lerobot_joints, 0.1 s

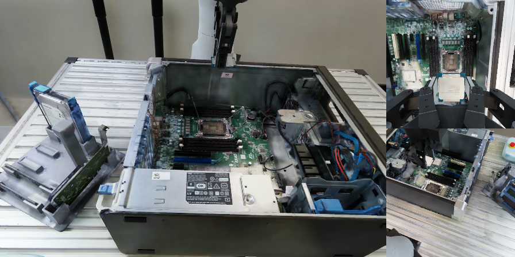R joints 16 -37 -1 -165 -1 128 42, 305 81 236, 0 0 -100, -95 -31 0, 42. Camera 753 162 459, -69 -19 -70, -32 95 5
{"j1.pos": 15.7, "j2.pos": -37.2, "j3.pos": -0.8, "j4.pos": -165.3, "j5.pos": -0.8, "j6.pos": 128.1, "j7.pos": 42.2, "grip.pos": 50}

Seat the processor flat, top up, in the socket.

{"j1.pos": 15.3, "j2.pos": -33.2, "j3.pos": 0.1, "j4.pos": -167.0, "j5.pos": -2.1, "j6.pos": 133.4, "j7.pos": 43.5, "grip.pos": 2}
